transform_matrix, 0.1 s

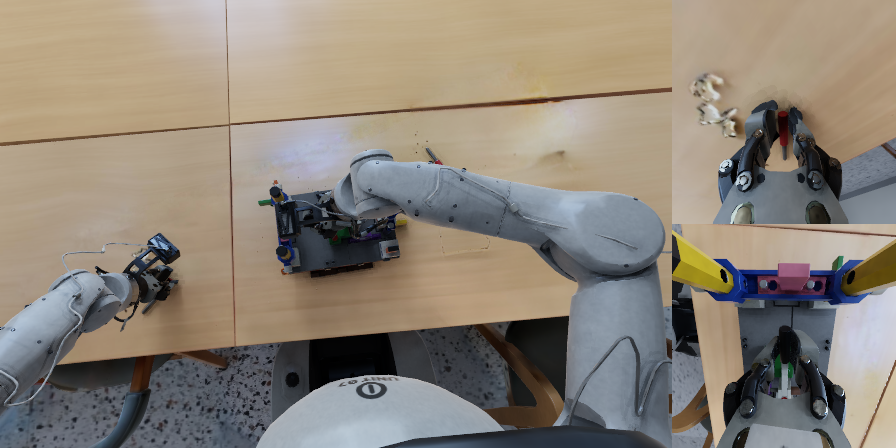R 401 67 148, -5 49 -87, 100 8 -1, 15. L 317 450 15, 18 -18 -97, -70 -72 1, 14. Camera 238 32 909, 20 -2 -98, -9 -100 0
right matrix: -0.061 0.997 -0.046 0.401 0.870 0.076 0.488 0.067 0.490 -0.010 -0.872 0.148; gripper: 0.015
left matrix: 0.693 -0.699 0.177 0.317 -0.675 -0.715 -0.183 0.450 0.254 0.007 -0.967 0.015; gripper: 0.014

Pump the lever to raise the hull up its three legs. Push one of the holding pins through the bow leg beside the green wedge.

right matrix: -0.060 0.997 -0.054 0.399 0.877 0.078 0.475 0.067 0.477 -0.019 -0.879 0.132; gripper: 0.000
left matrix: 0.693 -0.699 0.178 0.317 -0.675 -0.715 -0.182 0.450 0.254 0.006 -0.967 0.015; gripper: 0.000
